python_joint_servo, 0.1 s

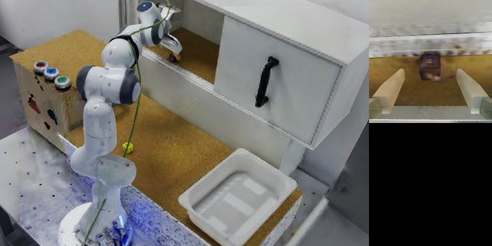R joints 25 1 1 -103 -18 129 -97, 622 251 284, 51 -3 -86, 5 100 0, 79. Camera -619 -875 1287, 59 48 -65, 67 -74 7
arm.servo_j([0.429, 0.019, 0.025, -1.798, -0.322, 2.248, -1.692])
arm.gripper.move(0.079)

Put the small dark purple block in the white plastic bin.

arm.servo_j([0.424, 0.038, 0.020, -1.810, -0.332, 2.283, -1.683])
